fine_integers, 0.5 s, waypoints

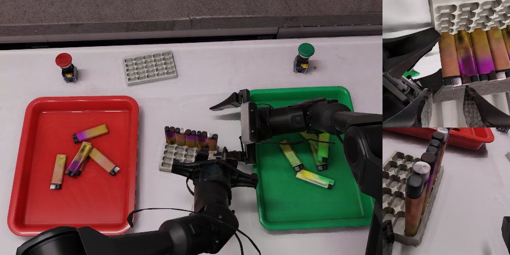R 386 -80 33, 12 87 -47, 97 -1 23, 100. L 307 -65 100, 81 -11 -58, 22 97 13, 30. Camera -2 0 871, 43 -2 -90, -6 -100 0
38559,-7994,3305,-15139,-17255,-11430,9960,30714,-6525,9980,3183,21656,140,3018

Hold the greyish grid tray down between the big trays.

36394,-12120,9358,-18247,-15611,-11677,9968,31251,-3853,11981,-2481,24524,-467,2947
